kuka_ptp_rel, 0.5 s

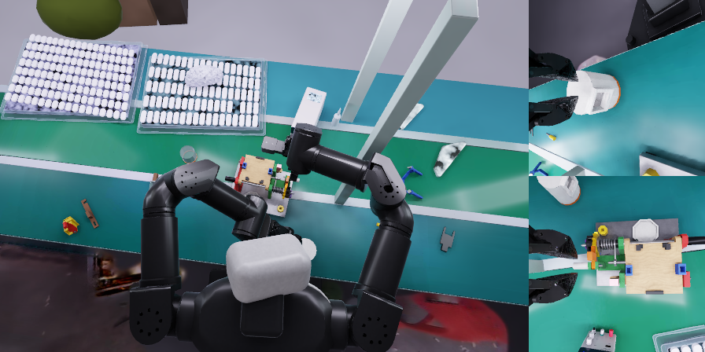R joints -97 -21 104 -86 -52 71 41, 492 -92 185, 0 2 -100, 98 -21 0, 22. L joints -102 8 -132 -116 -95 -19 -6, 223 -120 111, -12 -50 -86, 98 -22 -1, 23. Camera 49 -5 1389, 34 2 -94, 5 -100 0

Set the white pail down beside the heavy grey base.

R: GRIP(22.3)
L: PTP_REL {A1 9.91, A2 5.02, A3 11.85, A4 5.29, A5 -25.26, A6 -9.66, A7 23.37}
L: GRIP(23.5)
